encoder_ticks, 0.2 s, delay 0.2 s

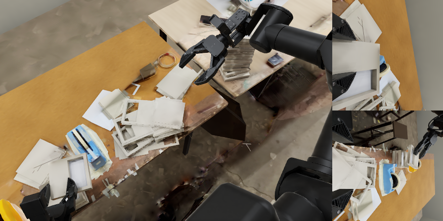R joints 47 -117 -26 -75 -81 -17 76, 501 -298 251, 5 83 -55, 100 -7 -1, 83. L joints 0 51 13 -139 85 65 28, 463 236 163, 78 -29 -55, -35 -94 0, 60. Camera 127 78 948, 38 -29 -88, -61 -79 0
2587,711,1748,1198,1122,1859,2914,83,2047,2630,2200,466,3011,2785,2372,60

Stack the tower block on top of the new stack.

2587,711,1748,1198,1122,1859,2914,84,2194,2550,2245,475,2877,2713,2395,19
